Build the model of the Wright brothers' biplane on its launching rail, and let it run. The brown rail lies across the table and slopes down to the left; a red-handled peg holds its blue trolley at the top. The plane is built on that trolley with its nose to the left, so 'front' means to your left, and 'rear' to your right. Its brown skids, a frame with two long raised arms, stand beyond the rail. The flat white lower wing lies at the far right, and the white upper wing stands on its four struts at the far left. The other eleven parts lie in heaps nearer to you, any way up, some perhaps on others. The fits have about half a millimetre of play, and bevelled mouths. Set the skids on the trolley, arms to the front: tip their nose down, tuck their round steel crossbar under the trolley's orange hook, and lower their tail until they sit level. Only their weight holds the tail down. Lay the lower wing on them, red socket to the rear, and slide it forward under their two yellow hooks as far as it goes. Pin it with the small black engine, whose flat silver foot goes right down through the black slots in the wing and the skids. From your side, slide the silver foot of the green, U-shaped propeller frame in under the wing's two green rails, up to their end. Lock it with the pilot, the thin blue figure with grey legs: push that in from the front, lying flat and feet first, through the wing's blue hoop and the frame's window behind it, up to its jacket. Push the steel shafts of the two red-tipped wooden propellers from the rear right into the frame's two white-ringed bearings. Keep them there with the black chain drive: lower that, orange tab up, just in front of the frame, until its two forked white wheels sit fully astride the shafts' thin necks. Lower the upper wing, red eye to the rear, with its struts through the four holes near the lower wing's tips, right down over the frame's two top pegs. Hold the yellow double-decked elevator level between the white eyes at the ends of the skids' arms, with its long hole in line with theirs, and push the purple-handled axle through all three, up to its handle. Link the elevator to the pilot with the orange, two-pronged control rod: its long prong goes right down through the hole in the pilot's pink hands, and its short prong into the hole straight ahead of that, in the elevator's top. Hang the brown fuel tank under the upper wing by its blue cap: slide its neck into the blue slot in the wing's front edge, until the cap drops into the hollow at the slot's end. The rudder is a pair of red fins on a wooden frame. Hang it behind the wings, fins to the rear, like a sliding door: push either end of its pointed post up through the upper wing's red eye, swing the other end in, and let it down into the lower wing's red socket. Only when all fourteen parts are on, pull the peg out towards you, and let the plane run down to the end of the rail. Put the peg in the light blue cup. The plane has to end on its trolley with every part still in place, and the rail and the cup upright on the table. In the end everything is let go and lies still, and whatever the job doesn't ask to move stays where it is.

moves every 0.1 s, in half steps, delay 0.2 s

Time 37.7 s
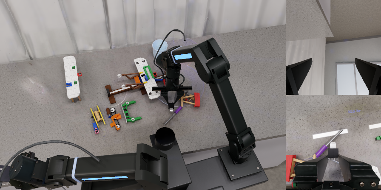C559 R532778400500593464400500500025 L397726302424565502496498400086

R500482504516492502490
R497466510530486505490
R490456532554476510490
R483456544568470513490
R472454563580468515490
R459452579586470514490
R447450591587476516490
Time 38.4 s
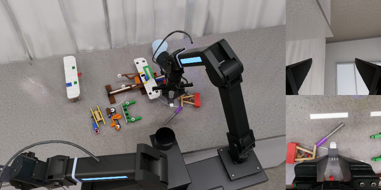C559 R530768404495600502402496482025 L397726302424565502496498400086

R439444594586482519490
R435440594582488520490
R432436593580492521490
R430438587576496521490
R431444580571500521490
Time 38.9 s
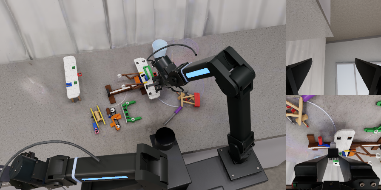C559 R517758422478579558406499466025 L397726302424565502496498400086

R439464568563504522490
R444478560559506523490
R457510543545506520490
R468532533535504516490
R485540521520504511490
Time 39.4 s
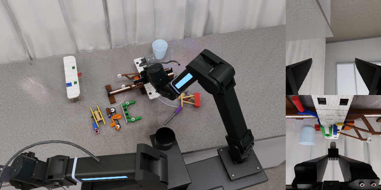C559 R504755435471547583406502466025 L397726302424565502496498400086

R494538511511502506490
R497512508509502505490
R499496507508502503490
R499488507506502504490
R500492504505502502490
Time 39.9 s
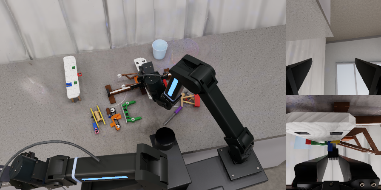C559 R501765437470537588406500467025 L397726302424565502496498400086

R502494504
R502494504
R502494504
R501496502
hold
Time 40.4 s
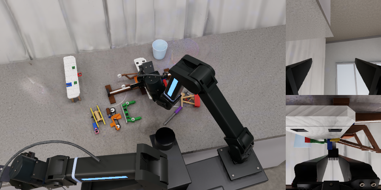C559 R501764438470535589405500468025 L397726302424565502496498400086

hold
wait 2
R503504501501500502506
R504508500499498503500
R504512500
R501514497
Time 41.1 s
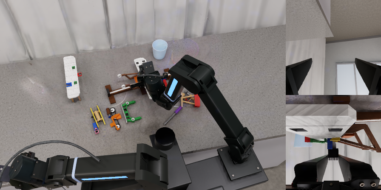C559 R501764438470534589405500468025 L397726302424565502496498400086

R498516496
R498512496497498499500
R498516496
R499518498
R501522497
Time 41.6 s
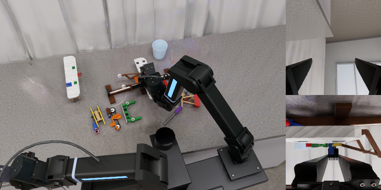C559 R502767438469534589405499468025 L397726302424565502496498400086

R501520497
R500500500500500500500
hold
hold
hold
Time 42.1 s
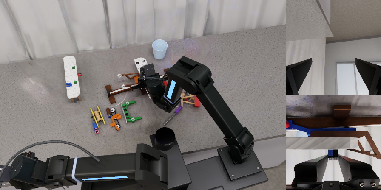C559 R502767438470532590405499468025 L397726302424565502496498400086

R500508500495498498508
R503514501492498497500
R503514501492498497500
R502518495494498496500
R504520488494498496500
R503520486494498496500
R496514491
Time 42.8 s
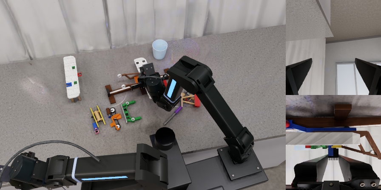C559 R502768438469535589405499467025 L397726302424565502496498400086

R492512490496496500500
R497512493
R505512496497500499500
R508512499
R513512499497502497500
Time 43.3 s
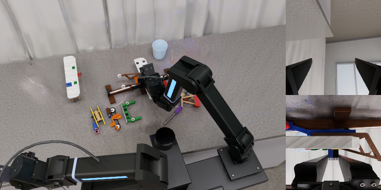C559 R502768438469535588405499467025 L397726302424565502496498400086

R506508500499500498500
R500506500
R500508494
R502512488497500499500
R502510488
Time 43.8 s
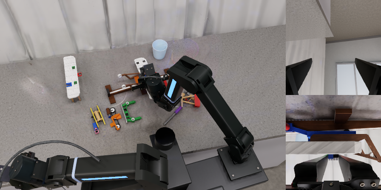C559 R502769438469536588406499467025 L397726302424565502496498400086

R500510494
R500510500500500500500
R501516497
R502518495497500497500
R504518494496500495500
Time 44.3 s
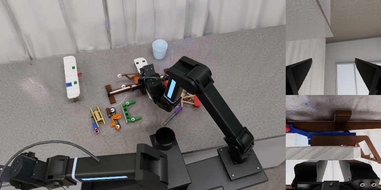C559 R502769438469535588406499467025 L397726302424565502496498400086

R505524491493500494500
R507530491493498492500
R507528491493498492500
R507528491493500492500
R507528491491500495500
R506522493494500496500
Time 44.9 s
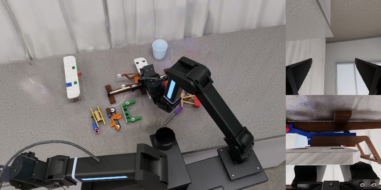C559 R502769438469534589406499467025 L397726302424565502496498400086

R505516496
R505516496
R503512497497500497500
R501506497498500501500
R501506497
R501506497
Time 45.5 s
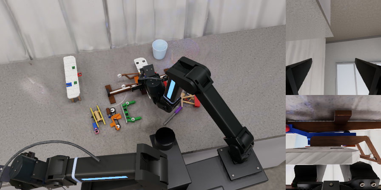C559 R502769438469534589405499467025 L397726302424565502496498400086

R501508497
R502508499
R501506497
R502506499
R502506499
R502506499
R501506497
R501506497499500498514 L502510527501510493500
R502506499499500498508 L508518555504518488500
R505494485 L521526593504530479492
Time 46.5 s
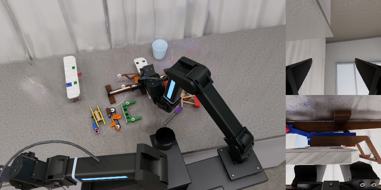C559 R502770438469535589405499467028 L397726302424565503494498400086

R505486470 L530528615504538472492
R511474454 L542530628500540468482
R518462449501500502500 L549530631496542469486
R551436466495502493500 L561530628492540471481
R579418481488504486500 L566530624489540474488
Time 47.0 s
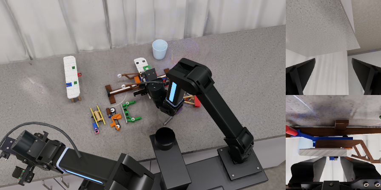C559 R505769430469539587406500466033 L405733331446580526461504408067

R602424491481506480500 L575530619486538477484
R609442488473504476500 L581532614485536480489
R612458478469504476500 L589534606482534483484
R612462472467504479500 L595536599481532486489
R607466460466504481500 L602540590483530490493
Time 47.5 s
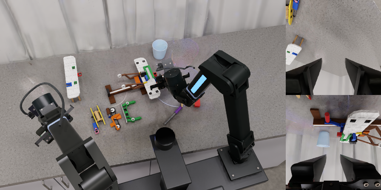C559 R526753427478554581405506470033 L422739359470590532435505425044

R605466455465504484500 L603544583482530492500
R601466446465504488500 L608550574483528496500
R599464440467506492500 L610554567484528498500
R587458434468506496500 L614560557485526500500
R581452430469506498500 L614564552485524500500
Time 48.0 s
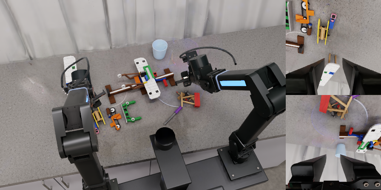C559 R553744417490576564404509474033 L447749381485596525416502446035

R568450429470506501500 L613572542486524502500
R557450429473506502500 L609578533488522503500
R540456440478504505500 L589580522491518504500
R531460450484504504500 L571580516493514505500
R515474472493500503500 L532572510495506504500
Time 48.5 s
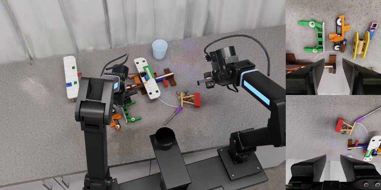C559 R571734401494589545402503481033 L476766392491598518406497466035

R503484490 L506562508
R497490503 L493536505
R499488507506498500500 L494516500
R497488508506498500500 L495506498
R497488508506498500500 L493508494
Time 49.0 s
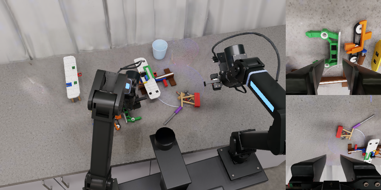C559 R574731395493592538401500483033 L483778395491598516405496471035

R499492507 L493506494
R500494506 L496504495
R500496504 L498504496
L498504496
hold
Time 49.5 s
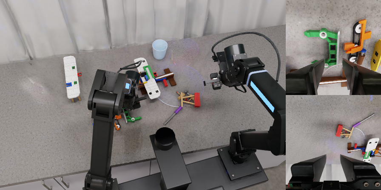C559 R574730396493591540402500482033 L482779395490598516405495470035

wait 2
L498512501503500501500
L496522502
L498530505
L497530510
L497526510
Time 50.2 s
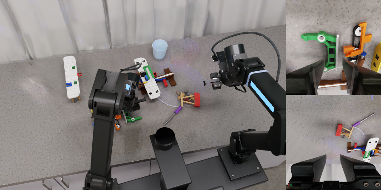C559 R574730396493591540402500482033 L481782395489598516405494470035

L498520512
L500508511
L501500508
L503498507
L503498507
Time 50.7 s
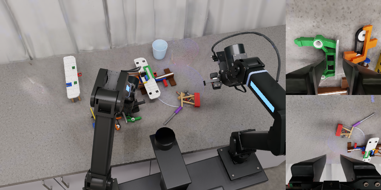C559 R574730396493591540402500482033 L481787395489598516405494469035

L503498507504500498466
L502498504502500499466
L500500500500500500480
L500500500500500500480
L500500500500500500480
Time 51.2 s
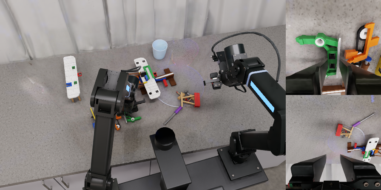C559 R574730396493591540402500482033 L481787396489598517405495469022

L500486500
L500472500
L500454500
L501444502
L500462500
L500484500
L499496498
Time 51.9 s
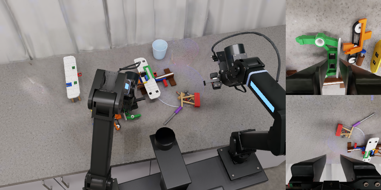C559 R574730396493591540402500482033 L481780396489598517405495469022

L500496500
L500496500
hold
L501496502
L501496502
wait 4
R483494507492508512500 L514490488500496485490
R467490514481516523500 L528482473499492470490
R444490512466530538500 L556472464497488450490
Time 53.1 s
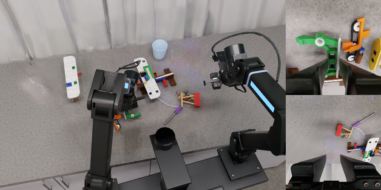C559 R573729397492591540401499483033 L481778395491598517405497469022

R433496506454540547500 L575464463496486437490
R432500498444550547494 L596450471495488424490
R436500492438554545494 L605440481494488418490
R442500485434558540494 L609428496493492414490
R447500481431558537500 L609418507493498414490
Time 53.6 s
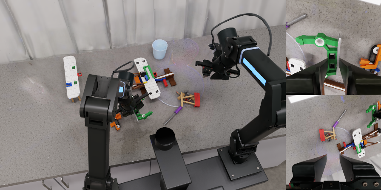C559 R561727401472595517406470514029 L496769389531594515415535459022

R455500480428560530500 L597416516495504420490
R459500478426560526500 L588416524497508425490
R464498476425558522500 L570430523496512439490
R466496475422558521500 L558442520496514448490
R469494476421558517500 L532466510498510468490
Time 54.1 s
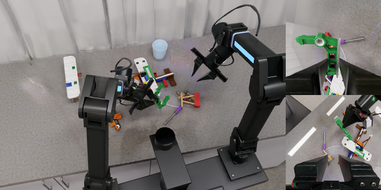C559 R549727399449585488433470568025 L517752392579560513450575456022

R469494478419556514500 L515486500498506486490
R471494477420554511500 L506496498500502494490
R471496477419554509500 L505498496
R463506472427546506500 L505500496
R455518469437536504500 L504500494
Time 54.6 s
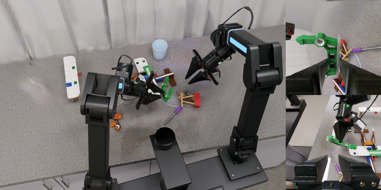C559 R541726397430565471471512595025 L522746395588547510462581457022

R454522471460522501500 L503500497
R458522476478512500500
R477514486489506500500
R491504493492504501500
R500500494491502499500
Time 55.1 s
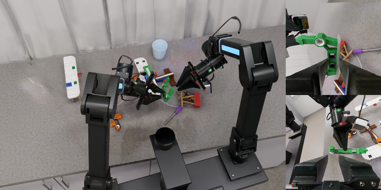C559 R532731392422553467488539591025 L523746395589545509463582457022

R501498491491502499500
R501500491491502499500
R502500488491502499500
R501500491491502499500
R500500494
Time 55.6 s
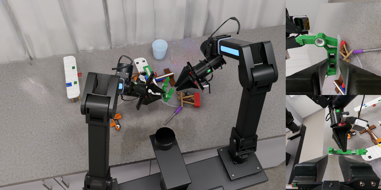C559 R531731392422553467489540591025 L523746395589545509463582457022

R501500497
hold
hold
hold
hold
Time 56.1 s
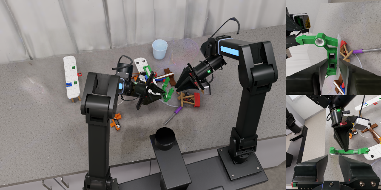C559 R531731391422552466490543590025 L523746395589545509463582457022

R491504495
R482508488501502497500
R476512488
R474512495
R478512498
R480510498
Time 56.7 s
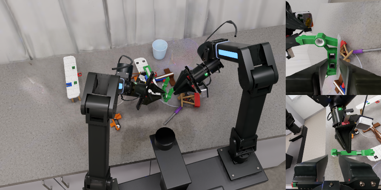C559 R528733388422553466491543590025 L523746395589545509463582457022

R488504498
R494500502
R497498503
R497498503
R499498503503500501476
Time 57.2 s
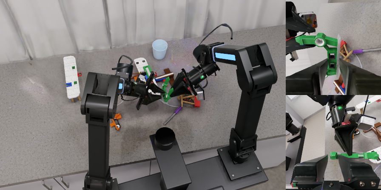C559 R526735387422553466491544590025 L523746395589545509463582457022

R499498503503500501476
R498498501501500502489
R498498501501500502491
R498498501501500502491
R498498501500500500491
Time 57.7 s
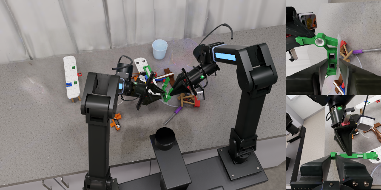C559 R526735388422553467491543590010 L523746395589545509463582457022

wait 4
L500500500500500500514
L500500500500500500508
L500500500500500500506
hold
hold
hold
L484494498
L466486497
L446474494
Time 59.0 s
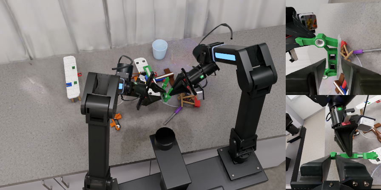C559 R525734388422553467491543590010 L523746394589545508463582457030

L437466494503500501500
R496514512510494494491 L409456490507492506500
R493528525523486486491 L384450487511486511500
R487548542538476476491 L367454481514478518500
R486560555546470470491 L365464471514474524500
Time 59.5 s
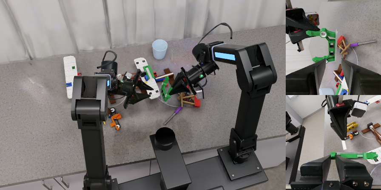C559 R525735389424556467490540591010 L507738394588546514464583457030

R481568570554468467491 L363474461517472530500
R478574578556466464491 L363480457516470534500
R482576568548474469491 L364490448513466538500
R487576553537482479491 L365494441512464540500
R498568531519490488491 L369500433509464544500
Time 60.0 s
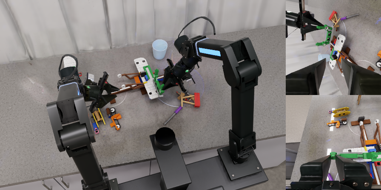C559 R519749403446581477474509596010 L474729387571558540457580458030

R499558518510494494491 L373504427506462547500
R501534508506498498491 L376508419503460549500
R502516506 L377510416499458550500
R502508504 L381510410495458552500
R503508503 L385510404493456551500
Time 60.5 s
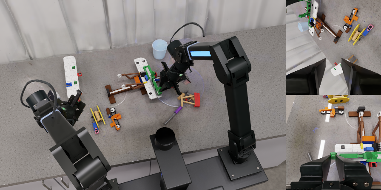C559 R518760408452586483469501595010 L440729368525574562446564445030

R503506503 L390508396488454550500
R503506501 L392506391486454549500
R503506501 L400500383481452549500
R501504502 L409496378479452548500
L419490371476450547500
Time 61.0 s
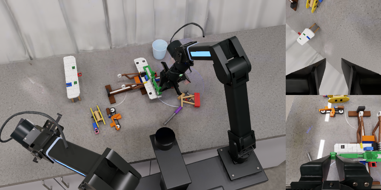C559 R519761408452586484468501595010 L418731346477579556451541423030

L426486366473448544500
L441480371473450539500
L451476375473454535500
L466474395477462529500
L477476412479468524500
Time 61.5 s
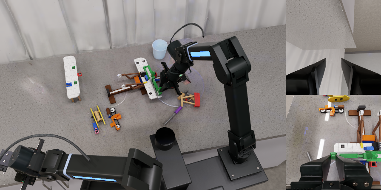C559 R519761408453587484468501595010 L401730316435572523478511403030

L488482451488482513500
L493490479494492507500
L498494494
L497494497
L498496496
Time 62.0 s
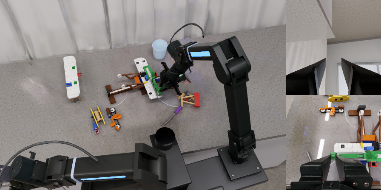C559 R519761408453587484468501595010 L397727302425566504494499400030

L498496496
L498496496
hold
hold
hold
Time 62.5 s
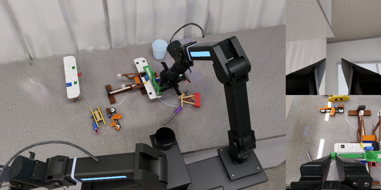C559 R519761408453587484468501595010 L397726302424565503494499400030

R500506500
R500512500
R502512499
R500508504
R497504510
R498500512
R498498512
